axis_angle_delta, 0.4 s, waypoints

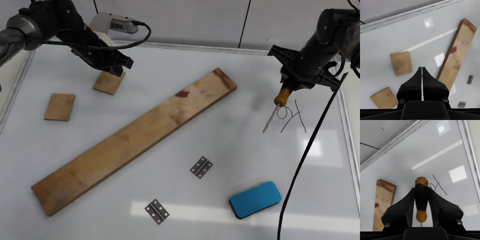R 473 -262 99, 20 6 -98, -46 -87 -15, 28. L 481 161 98, 18 -32 -93, -39 -89 23, 0. Camera 10 -23 704, 49 3 -87, 6 -100 0

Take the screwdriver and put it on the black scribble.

right position: 0.2 -3.2 -3.7; rotation: -0.74 0.63 0.24 7.5; gripper: 0.0
left position: 2.7 4.3 -2.8; rotation: 0.96 -0.07 0.26 7.7
